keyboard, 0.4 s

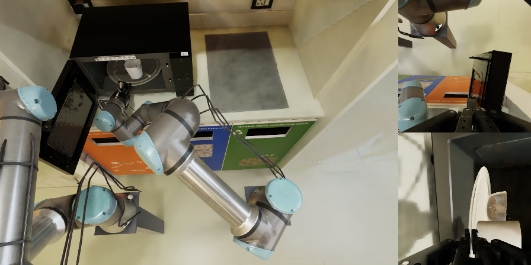R -368 842 713, 7 37 93, 2 -93 37, 6. L -529 632 356, 0 100 8, -100 0 -7, 0. Camera 921, -1 88 47, 100 2 0

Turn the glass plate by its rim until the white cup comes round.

R> a9 f2 w4 e3 z14 L> x1
